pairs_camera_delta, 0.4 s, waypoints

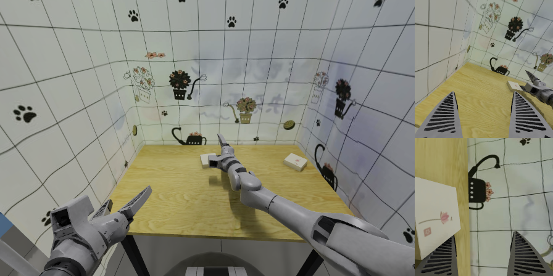R 61 42 927, -20 -35 92, 4 -94 -35, 119. L -235 177 505, -1 -19 98, 94 -33 -5, 118. Base. Camera 596, -1 -85 -52

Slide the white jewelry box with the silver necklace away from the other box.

R: position x=-40 y=+5 z=-4 rotation rx=+0.0 ry=-3.1 rz=-1.7 | L: position x=+0 y=+0 z=+0 | base forward=+0 left=+0 turn_left=+0.0
